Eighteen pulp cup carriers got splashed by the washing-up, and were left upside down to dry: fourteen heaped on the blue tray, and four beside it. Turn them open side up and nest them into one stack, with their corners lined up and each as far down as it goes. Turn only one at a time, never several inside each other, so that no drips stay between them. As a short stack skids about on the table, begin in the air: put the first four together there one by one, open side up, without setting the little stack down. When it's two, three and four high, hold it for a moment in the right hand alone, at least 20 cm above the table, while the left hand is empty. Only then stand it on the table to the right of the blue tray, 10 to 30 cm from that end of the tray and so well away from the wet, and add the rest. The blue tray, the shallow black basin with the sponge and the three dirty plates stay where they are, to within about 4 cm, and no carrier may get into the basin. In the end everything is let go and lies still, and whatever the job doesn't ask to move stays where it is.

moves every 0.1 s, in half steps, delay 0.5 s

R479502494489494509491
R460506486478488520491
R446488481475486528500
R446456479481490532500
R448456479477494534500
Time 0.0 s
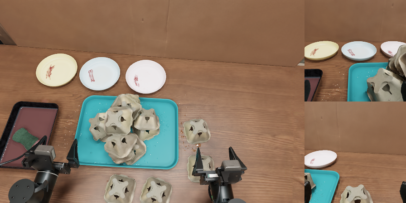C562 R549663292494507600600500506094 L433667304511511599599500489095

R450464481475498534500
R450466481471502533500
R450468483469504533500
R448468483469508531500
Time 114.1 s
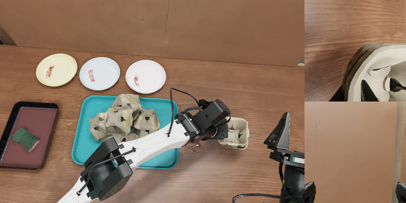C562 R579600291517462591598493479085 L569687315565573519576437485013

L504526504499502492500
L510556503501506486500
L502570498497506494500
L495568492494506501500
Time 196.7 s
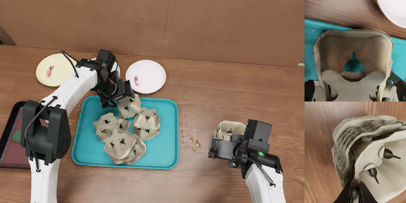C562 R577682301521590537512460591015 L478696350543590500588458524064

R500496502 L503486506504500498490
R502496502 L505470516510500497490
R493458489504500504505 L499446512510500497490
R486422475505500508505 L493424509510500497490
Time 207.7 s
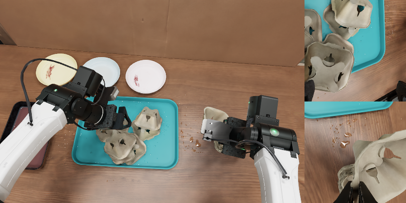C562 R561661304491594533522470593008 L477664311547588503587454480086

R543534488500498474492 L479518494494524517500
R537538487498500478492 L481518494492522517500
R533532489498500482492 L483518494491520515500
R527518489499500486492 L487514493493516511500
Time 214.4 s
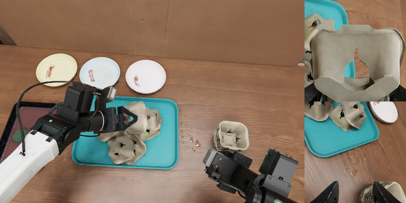C562 R546659286455567559547461580037 L488657314577556531562424483069

R410460462489472557500 L498506436470510455490
R416464464485470554500 L496506436470514459490
R424468463480472548500 L495508442469518467490
R437474466480476540500 L494512452472516475490
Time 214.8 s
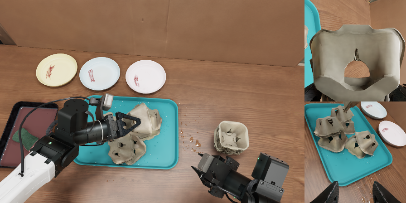C562 R533656283434552554547473584037 L491652307589532533538409486069

R447482471479482532500 L493512465474514480490
R456488476478484526500 L491514473477512486490
R464492479480486520500 L492516481479510492490
R470496481483488516500 L493520487481508494490
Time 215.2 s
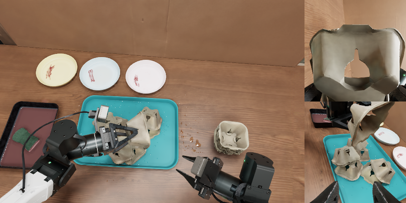C562 R521652280417535544540482590037 L491648297596510525513401489069

R472496483487490513500 L493520491486506495490
R472496484489490513500 L493524493486506495490
R475496486489490511500 L493524493486504497490
R479498486489492509500 L493524495484504498490
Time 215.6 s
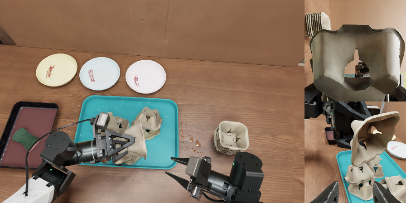C562 R514650279411527536535492593037 L491646291599500516501400494069

R485500489491494507500 L494524501486500499490
R491502491494496505500 L497524506486498501490
R493502493 L495526509488496503490
R493500493 L495522511492496503490
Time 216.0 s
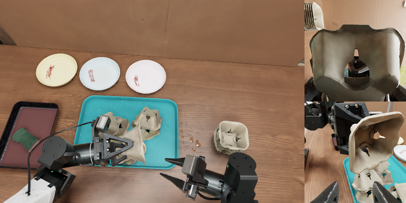C562 R510650278408523531531496595037 L490645288599495511495400495069

R493498493 L495522511492496505490
R493498491 L495522511492496505490
R495500492 L497518508494496503490
R498500496 L499514506
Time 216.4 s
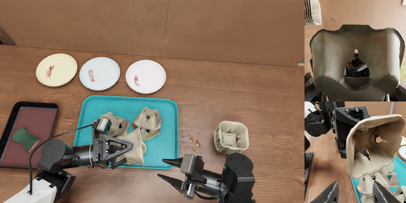C562 R509650277407522529530500595037 L490645287599494509494400499069

L498508504
L498498504
L498496502
hold
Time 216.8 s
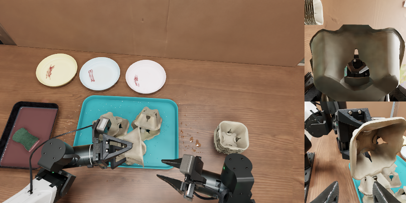C562 R509650277407522528529501596037 L490647288599495510495400501069

hold
hold
hold
R473506509498498504500
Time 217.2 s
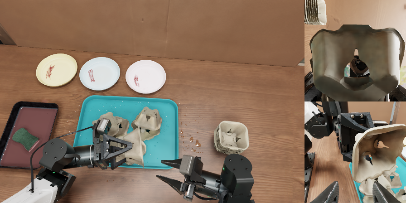C562 R509650277406522528529501596037 L490648288599496511495400503069

R446512519497494506500
R456522520484500505500
R466532527476510502500
R470522527484512501500
R472514527488510499500
R478518526488512497500
R490512523494512499500
R498506520496510498500
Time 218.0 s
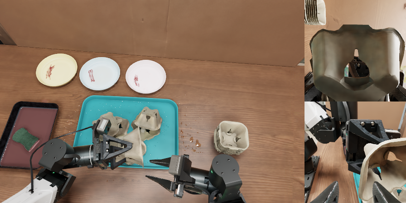C562 R500651278404517522522498598037 L490648288599495511495400502069

R503506516496508498500
R503506512498506498500
R503502512498506498462
R503504512498506498462
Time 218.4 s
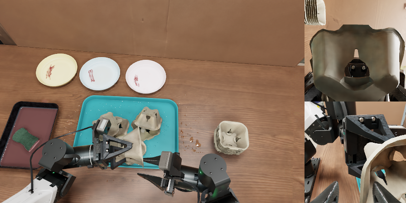C562 R495653279404518521522503597037 L490648288599495511495400502069

R501502506498504498488
R500500502498500500492 L500498504
R500500502498500500492 L500498504
R500500502498500500492 L500498504
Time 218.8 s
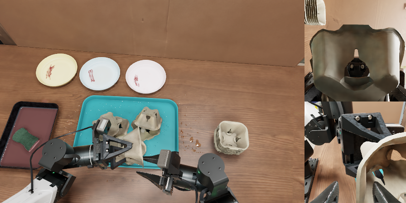C562 R495653280405518524525503597012 L490648288599495510495400502068

L500498504
L502498504
L480502506500496502519
L459506508500492504519
R523498506505508493492 L467518531499480512516
R547498512511516489492 L496538539496478522500
R564486518524522482492 L515540551499478532500
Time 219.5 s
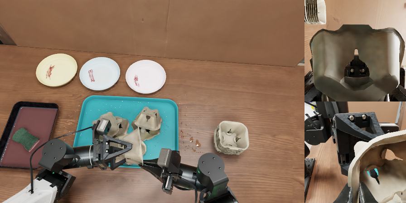C562 R495653281405519525526503596008 L489648288599495510495400502068

R568478522536524475492 L522520562511476535500
R569476524539524468492 L528508562518480539500
R571478530543524462492 L528514562516482545500
R573482531540524458492 L525518558514488547500
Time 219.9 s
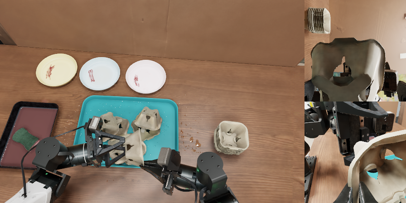C562 R499657281407525528531510595008 L485653293598503521502400509086

R573486533538522454492 L523516556517492549500
R575486533536520450492 L523514552515496549500
R577488533531518447492 L525514550515500549500
R577488531529514445492 L525514548515504549500
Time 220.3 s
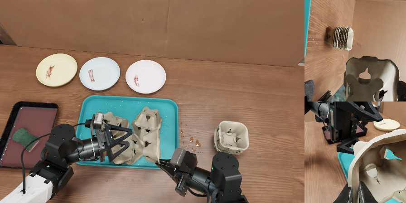C562 R511658283416535542545500589008 L488659302591525533523403512086

R579490533525512443492 L524516544513508549500
R579496533519512442492 L522516540511510549500
R581498531517510440492 L524514540511514549500
R583498528511508441492 L524514538511516549500
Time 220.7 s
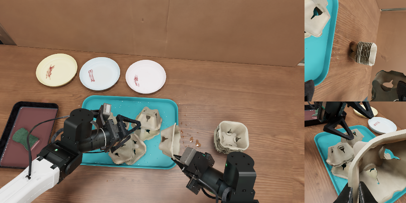C562 R523658286431547555554483582008 L491663310579548538548413511086

R585498528506506439492 L524514538508518547500
R585498530504504439492 L523516534506520548500
R587498528500502440492 L523518534506522546500
R587500526496500440492 L523518532506524546500
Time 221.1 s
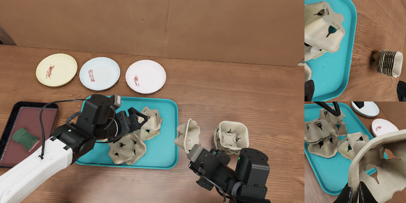C562 R534658290449560562555466577008 L494668317563568537571430508086

R587498524494498440492 L521520530504526546500
R589500524488496441492 L521520530502526546500
R588498522486496441492 L521520528502528544500
R590498522485494443492 L523522528502528544500
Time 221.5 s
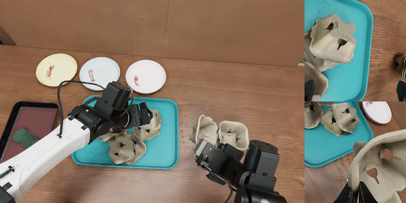C562 R546658293469572562548456576008 L496671323546582533587451501086

R590502520481492446492 L520524524500530544500
R586504518479490448492 L520536522500528538500
R576504515480490454492 L518544518501524530500
R563500510482490461492 L513544511498518524500
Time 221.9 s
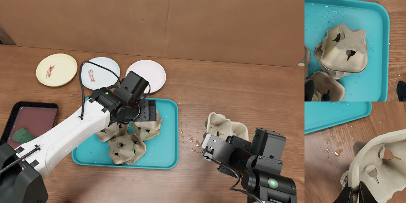C562 R558660297489583554536453580008 L497675328527592528596474490086

R549504507487492469492 L510530501498512516500
R537510507492492475492 L512516497497508508500
R529512505494494480492 L513506493496506502500
R523512506495494484492 L513506491496504500500
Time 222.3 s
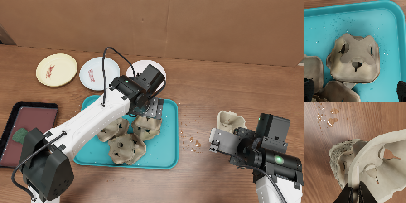C562 R569662300506590543524457587008 L498680333511596526597495478086

R518516502495494486492 L513510489494504501500
R516518502495494488492 L513512489494504501500
R514522501495496488492 L513510489494504501500
R514526497491496491492 L509508491
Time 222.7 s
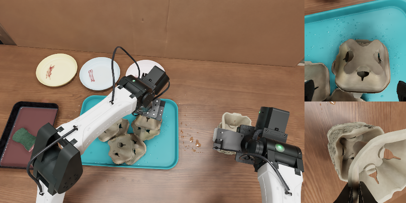C562 R574663301515592537517460590008 L498682334506596527597501474086

R512522495491496493492 L508502495
R510516495495496492492 L504500498
R506512495497496494492
R506512495497496494492
